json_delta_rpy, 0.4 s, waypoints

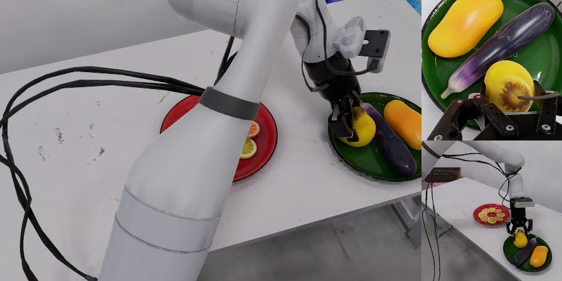R 541 -166 40, -9 -49 -87, -98 18 0, 63. Camera -2 3 707, 56 15 -81, 19 -98 -4

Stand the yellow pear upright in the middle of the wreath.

{"arm": {"position": {"x": 0.0, "y": 0.0, "z": 15.0}, "rotation": {"roll": 0.0, "pitch": 0.0, "yaw": -0.1}, "grip": 0.59}}
